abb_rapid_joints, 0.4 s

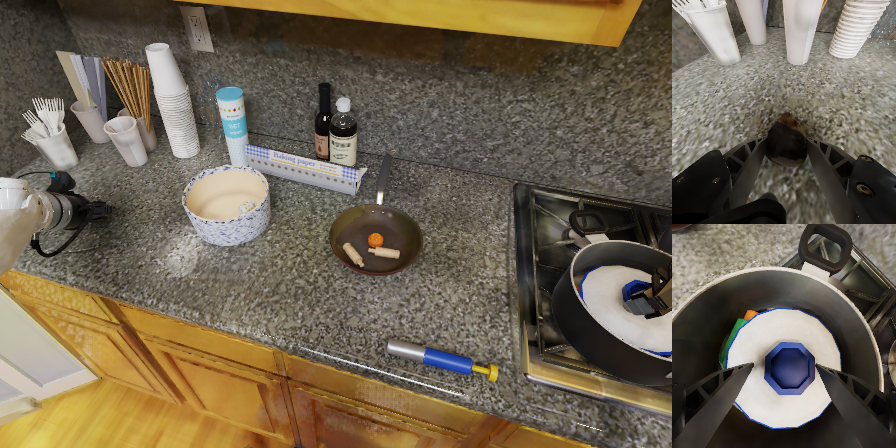R joints 45 -39 -59 -62 62 36 59, 543 -438 127, 33 10 -94, 60 -79 12, 74. L joints -3 -27 26 -37 -101 31 -11, 598 675 28, 67 22 -71, 30 -95 -1, 43. Camera 87 -15 668, 68 15 -72, 21 -98 0
T_ROB_R: MoveAbsJ [44.6,-38.7,-59.3,-62.4,62.2,36.2,59.0], vmax, fine, tool0;
T_ROB_R: g_MoveTo 74.2;
T_ROB_L: MoveAbsJ [-3.4,-27.0,26.3,-37.4,-100.7,31.4,-10.6], vmax, fine, tool0;
T_ROB_L: g_MoveTo 42.7;

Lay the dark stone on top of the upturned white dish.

T_ROB_R: MoveAbsJ [44.6,-38.5,-59.1,-62.5,62.2,36.2,59.0], vmax, fine, tool0;
T_ROB_R: g_MoveTo 75.1;
T_ROB_L: MoveAbsJ [-12.2,-20.4,24.9,-52.7,-99.9,36.4,-0.9], vmax, fine, tool0;
T_ROB_L: g_MoveTo 0.0;
